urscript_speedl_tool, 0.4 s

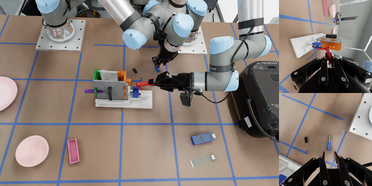R 162 751 577, -7 98 16, 91 0 42, 36. L 96 655 404, -90 39 19, -40 -92 1, 13. Camera 823, 6 88 47, 100 -7 0

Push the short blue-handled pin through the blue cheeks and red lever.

speedl(in_tool([0.000, 0.000, 0.094, -0.04, 0.00, 0.20]), a=5) # right
rq_move(149) # right
speedl(in_tool([0.000, 0.000, 0.000, 0.00, 0.00, 0.00]), a=5) # left
rq_move(255) # left
